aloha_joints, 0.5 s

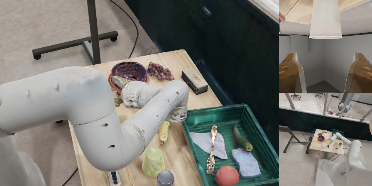R joints -19 71 61 68 17 87 -106, 421 55 156, -60 76 -25, -78 -63 0, 105. Camera 231 -831 971, 25 69 -68, 94 -34 0
[-0.331, 1.238, 1.060, 1.186, 0.297, 1.514, -1.844, 0.72]

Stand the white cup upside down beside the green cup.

[-0.270, 1.306, 0.996, 1.163, 0.277, 1.494, -1.914, 0.73]
